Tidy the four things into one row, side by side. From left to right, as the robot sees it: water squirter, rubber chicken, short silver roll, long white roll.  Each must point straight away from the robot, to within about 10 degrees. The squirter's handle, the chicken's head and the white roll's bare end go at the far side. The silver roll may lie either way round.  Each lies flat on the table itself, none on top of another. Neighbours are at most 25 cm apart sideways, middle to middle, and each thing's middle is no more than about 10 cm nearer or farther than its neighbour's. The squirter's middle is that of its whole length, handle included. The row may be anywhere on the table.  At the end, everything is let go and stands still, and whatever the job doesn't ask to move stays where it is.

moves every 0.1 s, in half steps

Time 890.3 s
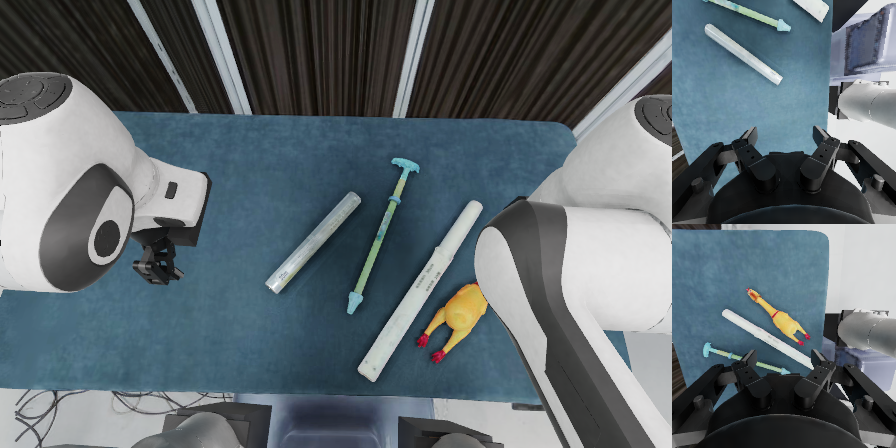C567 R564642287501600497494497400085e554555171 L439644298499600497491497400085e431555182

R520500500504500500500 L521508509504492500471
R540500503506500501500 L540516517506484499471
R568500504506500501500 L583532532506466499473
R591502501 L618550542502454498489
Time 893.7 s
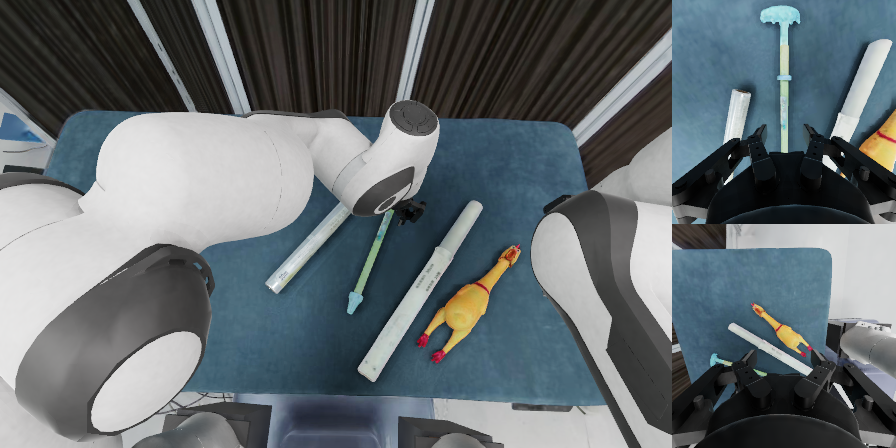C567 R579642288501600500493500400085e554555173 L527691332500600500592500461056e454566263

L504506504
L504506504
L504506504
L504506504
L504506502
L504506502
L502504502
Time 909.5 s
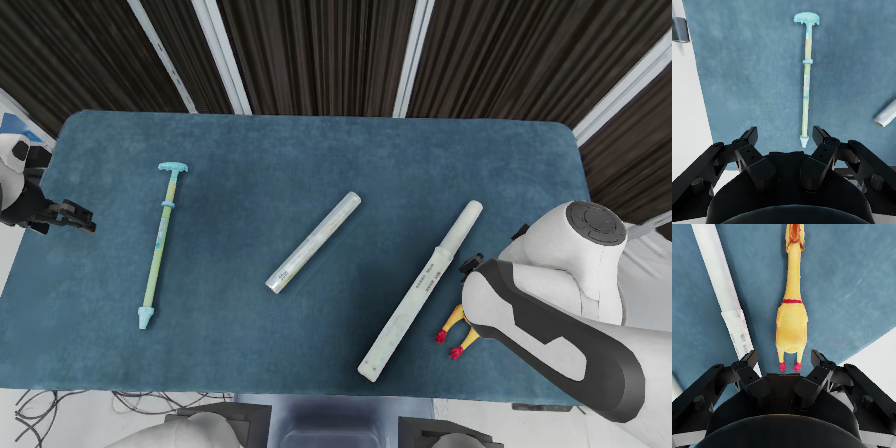C567 R572689285494600493570499429085e564548203 L374666315502600500600498498084e426548224

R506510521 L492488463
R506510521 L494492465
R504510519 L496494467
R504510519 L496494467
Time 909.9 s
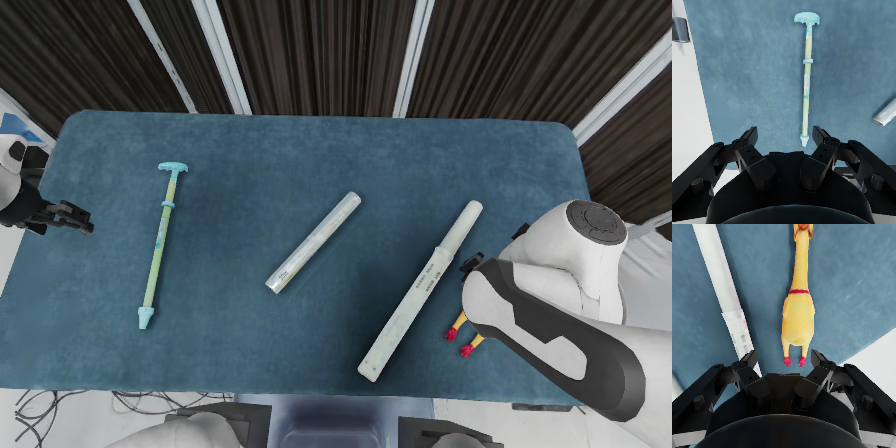C567 R572689285495600493570499429085e564548203 L373665315502600500600498498084e427548223

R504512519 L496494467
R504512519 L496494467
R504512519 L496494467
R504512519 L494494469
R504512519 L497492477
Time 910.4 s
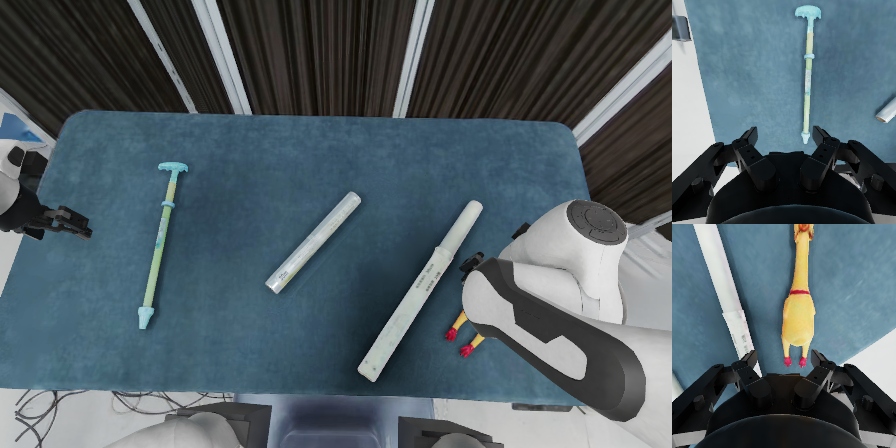C567 R572689286494600494570500429085e564548203 L373665312501600500600499497084e427548221

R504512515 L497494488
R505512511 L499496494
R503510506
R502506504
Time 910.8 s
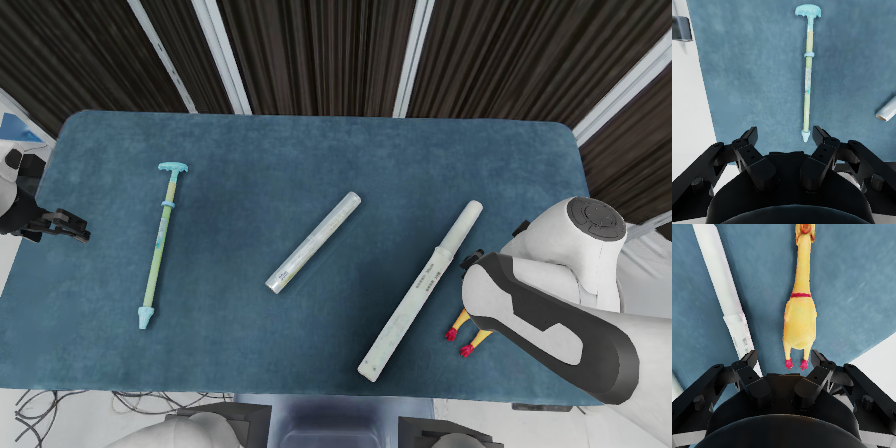C567 R573690287494600494570500429085e564548206 L373664311501600500600499497084e428548220

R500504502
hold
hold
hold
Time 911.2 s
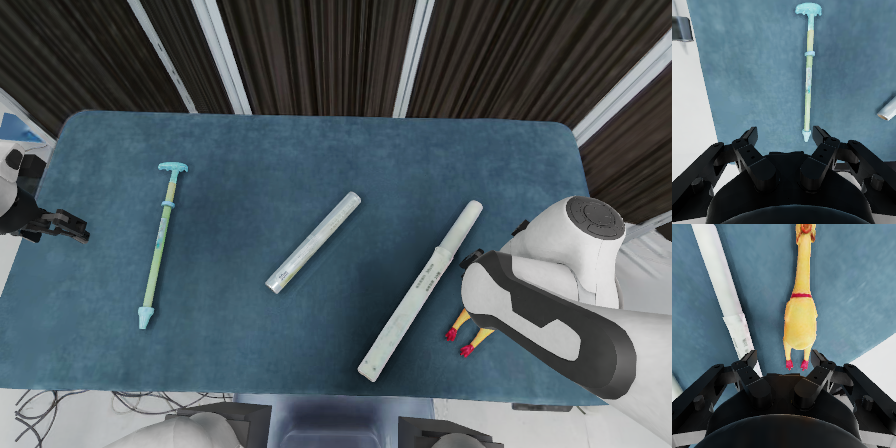C567 R573690287494600493570500428085e564548207 L373664310500600500600500497084e428548220

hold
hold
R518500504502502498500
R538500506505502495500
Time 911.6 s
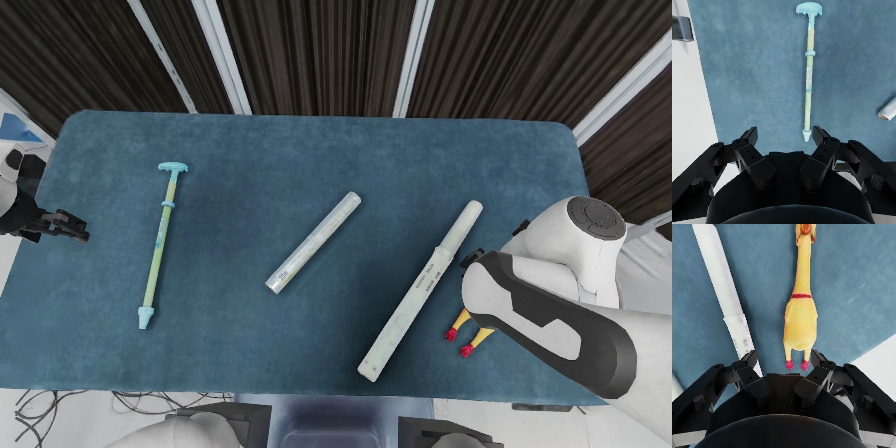C567 R573690288494600494570500428085e564548207 L372664310500600499600500497084e428548220

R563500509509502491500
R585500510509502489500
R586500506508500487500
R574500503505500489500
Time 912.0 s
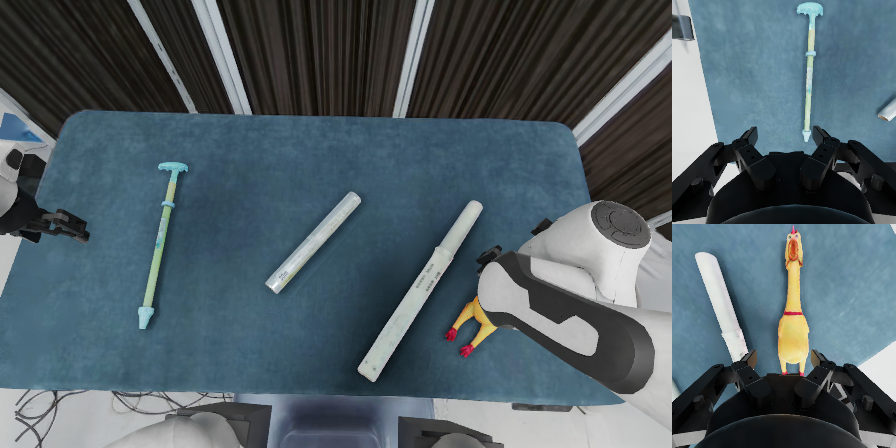C567 R582690290496600500568502427085e565548208 L373664310500600499600500498084e428548220

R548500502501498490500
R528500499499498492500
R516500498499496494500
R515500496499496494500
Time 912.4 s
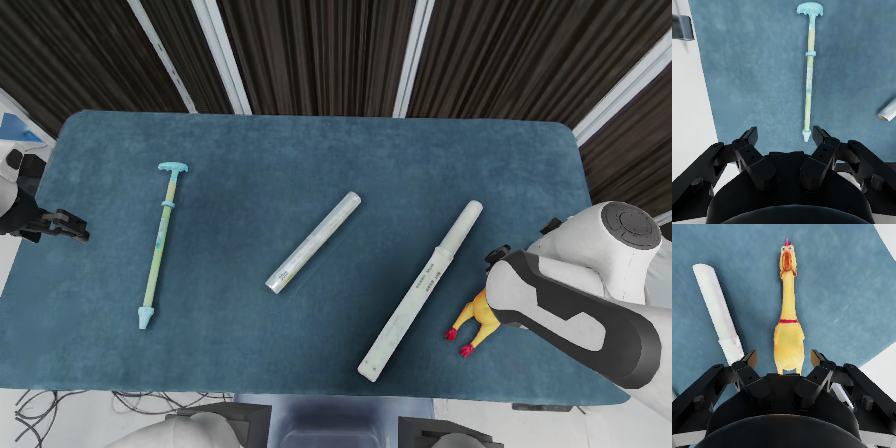C567 R585691290497600500568502426085e565548209 L373664310500600499600500498084e428548220

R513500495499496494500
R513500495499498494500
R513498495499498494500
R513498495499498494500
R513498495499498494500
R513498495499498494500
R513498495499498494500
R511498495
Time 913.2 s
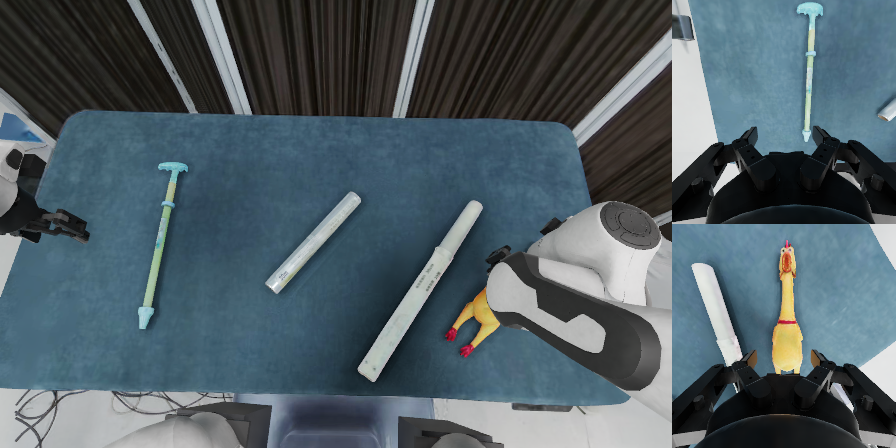C567 R587691290499600500569501428085e565548209 L373664310500600499600500498084e428548220

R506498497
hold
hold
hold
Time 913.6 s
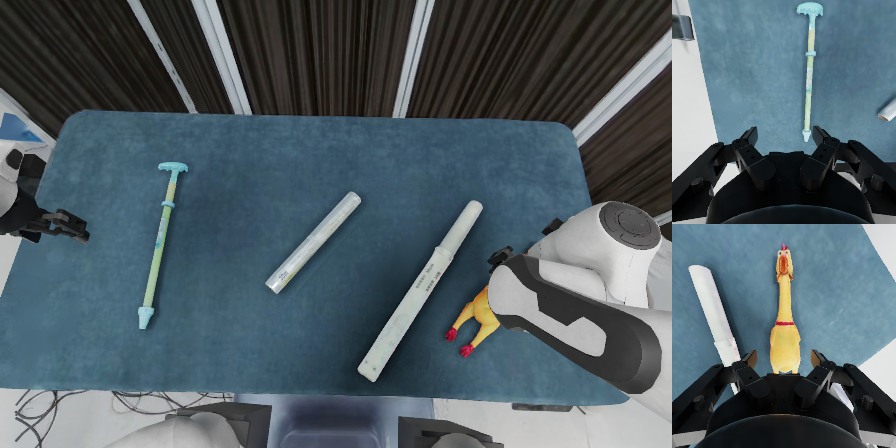C567 R587691290500600500569500427085e565548209 L373664310500600499600500498084e428548220

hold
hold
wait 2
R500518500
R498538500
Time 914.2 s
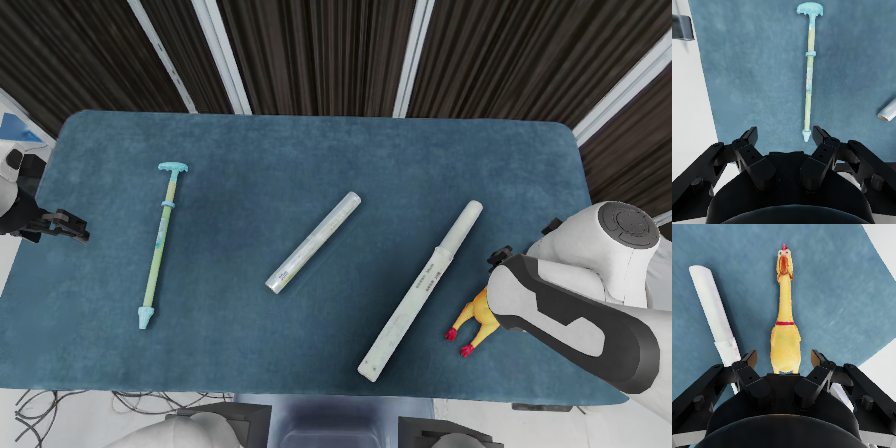C567 R587691290501600500568500427085e565548210 L373664310500600499600500498084e428548220

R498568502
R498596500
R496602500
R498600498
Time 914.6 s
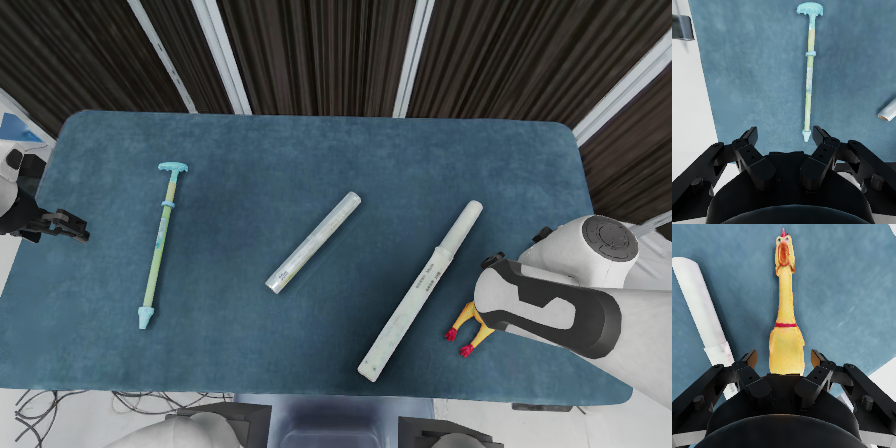C567 R587701290500600501567501426085e564550221 L373664310500600499600500498084e428548220

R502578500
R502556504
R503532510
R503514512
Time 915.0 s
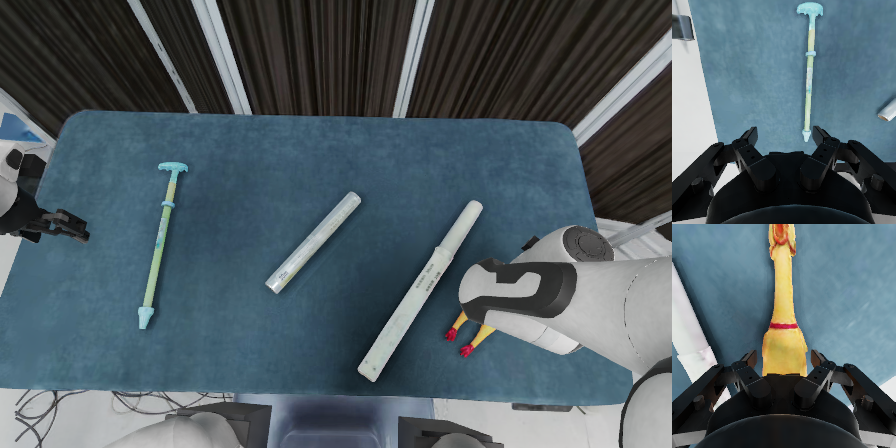C567 R587709289501600499568499426085e563553233 L373664310500600499600500498084e428548220

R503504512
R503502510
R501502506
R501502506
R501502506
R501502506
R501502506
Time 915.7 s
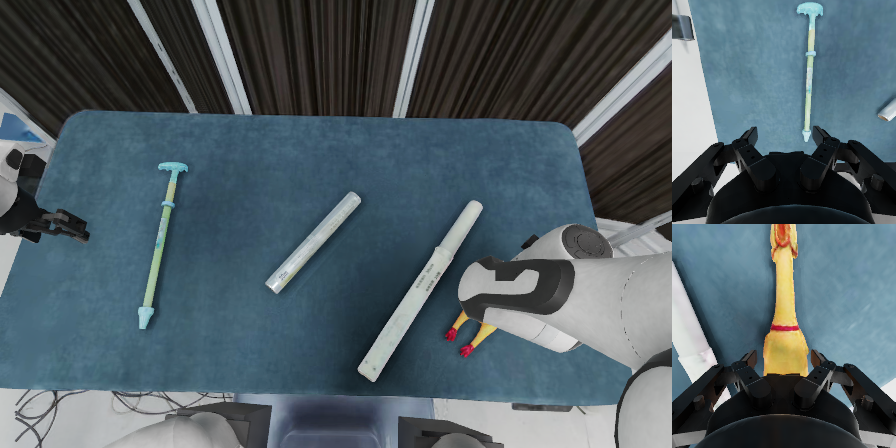C567 R587709289501600499568499427085e563553234 L373664310500600499600500498084e428548220

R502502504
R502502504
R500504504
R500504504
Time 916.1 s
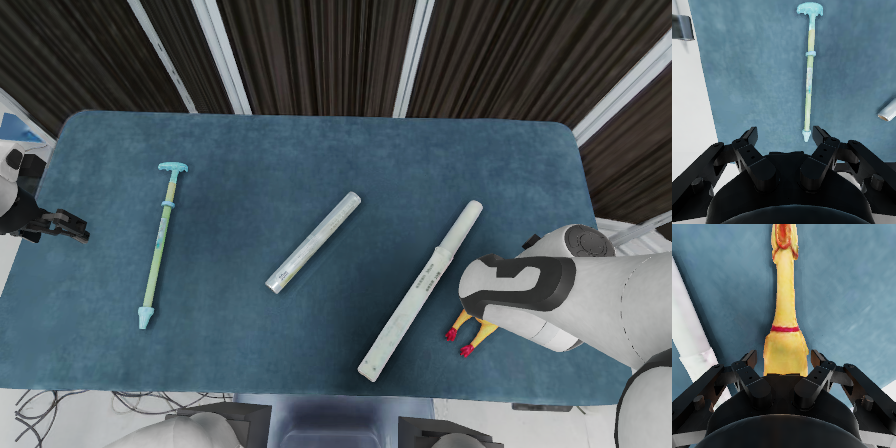C567 R587709290500600499568499427085e563553234 L373664310500600499600500498084e428548220

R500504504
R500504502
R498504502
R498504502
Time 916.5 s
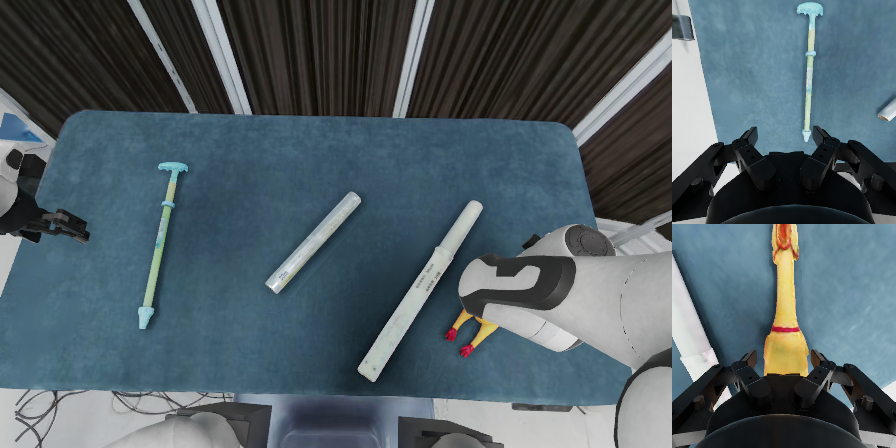C567 R587709290500600500568500427085e563553234 L373664310500600499600500498084e428548220

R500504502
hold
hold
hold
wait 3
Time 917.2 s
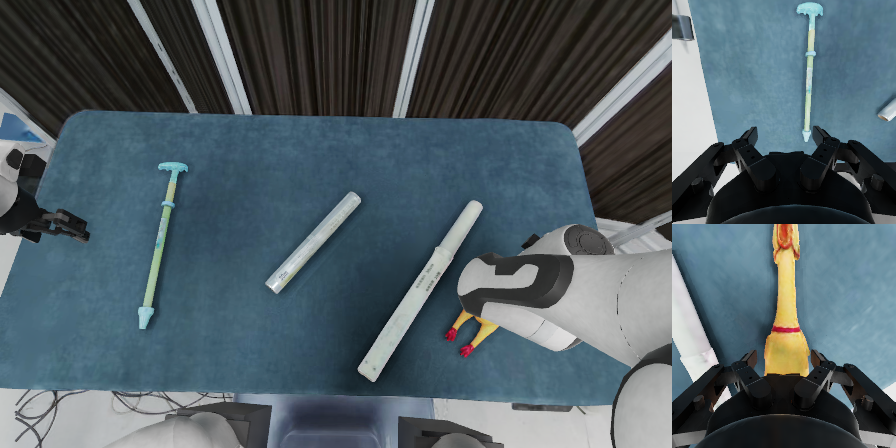C567 R587710290500600500568500427085e563553234 L373664310500600499600500498084e428548220

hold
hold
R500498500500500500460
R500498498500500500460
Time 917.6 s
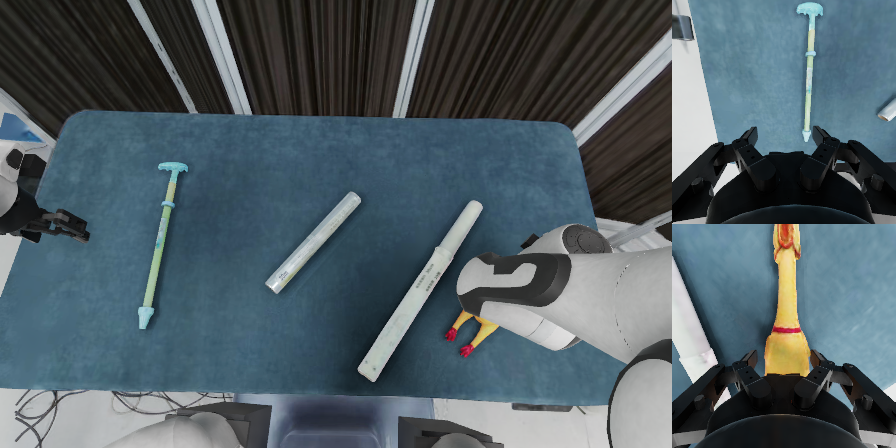C567 R587710290500600500568500427076e563553235 L373664310500600499600500498084e428548220

R500498498500500500460
R500498498500500500460
R502498498500500500460
R502498498500500500460
